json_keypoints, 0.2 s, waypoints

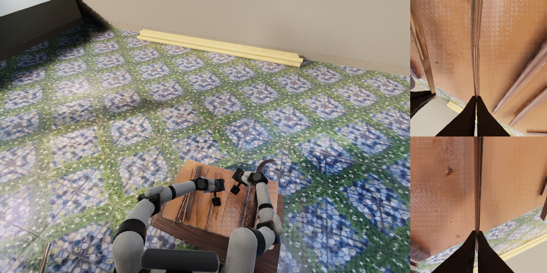R 596 -233 38, 48 21 -85, 36 84 41, 3. L 528 -132 40, 43 -41 -81, 8 90 -42, 1. Camera -129 -61 1165, 69 3 -73, 4 -100 1
{"right": {"points": [538.1, -258.5, 139.7, 591.7, -242.7, 32.9, 599.8, -223.6, 42.3]}, "left": {"points": [477.3, -82.7, 136.5, 529.3, -122.5, 35.4, 527.6, -141.8, 44.4]}}

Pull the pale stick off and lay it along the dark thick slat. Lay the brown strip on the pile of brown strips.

{"right": {"points": [538.0, -258.6, 139.8, 592.0, -241.6, 33.4, 599.1, -224.9, 41.6]}, "left": {"points": [477.9, -81.5, 138.0, 529.9, -120.5, 36.6, 528.3, -138.7, 44.8]}}
